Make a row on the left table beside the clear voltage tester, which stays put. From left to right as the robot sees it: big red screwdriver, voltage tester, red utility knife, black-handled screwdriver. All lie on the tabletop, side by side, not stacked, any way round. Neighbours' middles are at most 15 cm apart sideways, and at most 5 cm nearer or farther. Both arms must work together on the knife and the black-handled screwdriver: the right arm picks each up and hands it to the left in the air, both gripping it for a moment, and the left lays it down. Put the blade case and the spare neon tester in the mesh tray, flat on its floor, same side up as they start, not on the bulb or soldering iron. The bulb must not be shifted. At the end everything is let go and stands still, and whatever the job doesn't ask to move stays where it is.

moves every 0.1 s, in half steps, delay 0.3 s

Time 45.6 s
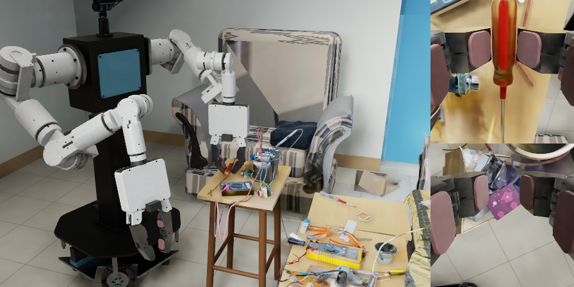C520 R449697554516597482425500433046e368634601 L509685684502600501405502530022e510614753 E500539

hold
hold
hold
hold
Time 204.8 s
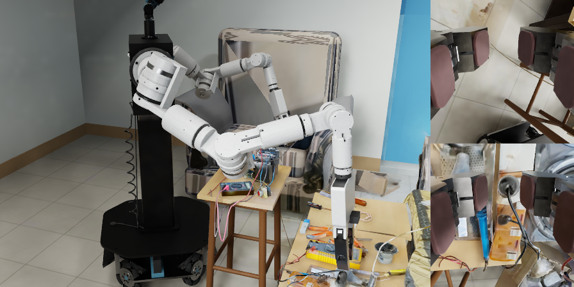C520 R595704554510599495455500411043e506618571 L589701806526590465505462407040e485628866 E500539

B500499524
B500499524
B500499524
B500499523
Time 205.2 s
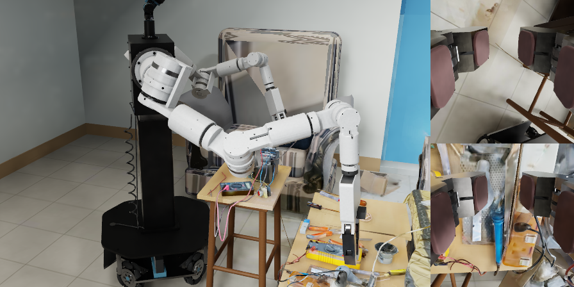C520 R602704560511599495458500409044e512618574 L586701812528590466509462408040e479628868 E500539

B500499523
B501499523
B501499523
B501499523
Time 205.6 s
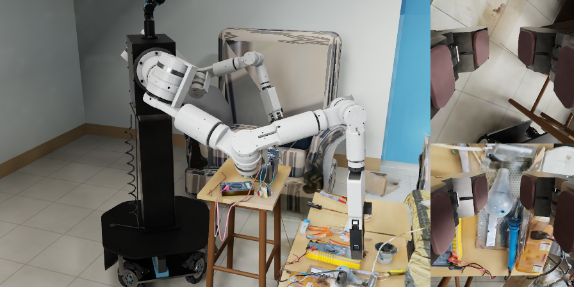C520 R608704568511599496462500407044e518618578 L582701819529590467512462408040e474628870 E500539

B500499523
B500499523
B500499518
B500499512
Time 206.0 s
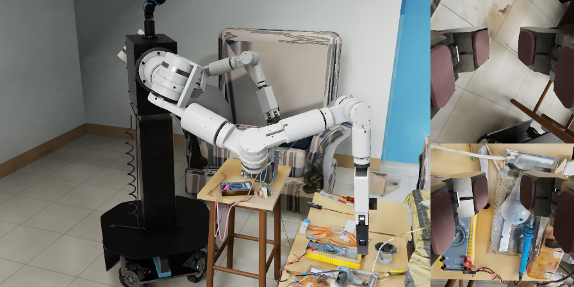C520 R615704575511599496466500406044e524618581 L579701824530590468516462409040e469628871 E500539

B500499507
hold
hold
hold
